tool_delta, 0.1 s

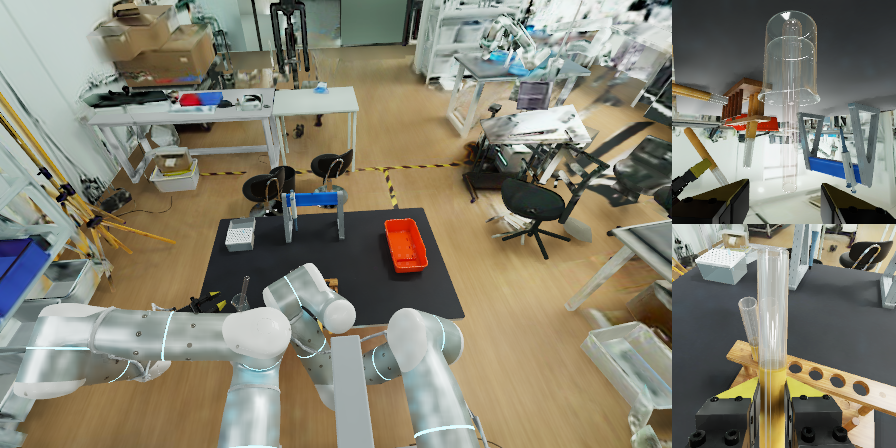R -131 1055 661, -36 66 66, 90 6 43, 18. L -475 1083 628, 76 14 63, -64 0 77, 44. Camera 1243, -1 72 69, 100 1 0

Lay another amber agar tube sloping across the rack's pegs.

R479498505490473509482 L500500500500500500501
